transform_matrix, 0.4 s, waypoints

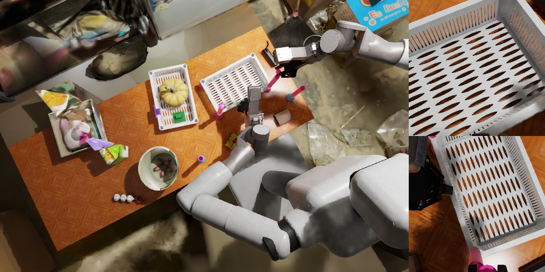R 456 -96 223, 14 43 -89, 94 -33 -1, 19. L 434 33 75, 64 -29 -71, -40 -91 0, 0. Camera 280 312 1258, 8 -4 -100, -46 -89 0
right matrix: 0.296 0.944 0.144 0.456 0.842 -0.329 0.428 -0.096 0.451 -0.006 -0.892 0.223; gripper: 0.019
left matrix: 0.651 -0.405 0.642 0.434 -0.287 -0.914 -0.285 0.033 0.703 0.001 -0.712 0.075; gripper: 0.000

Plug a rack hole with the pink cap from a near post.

right matrix: 0.491 0.832 0.257 0.542 0.742 -0.554 0.378 -0.102 0.457 0.005 -0.890 0.191; gripper: 0.000
left matrix: 0.635 -0.498 0.590 0.434 -0.380 -0.867 -0.322 0.047 0.672 -0.019 -0.740 0.149; gripper: 0.030
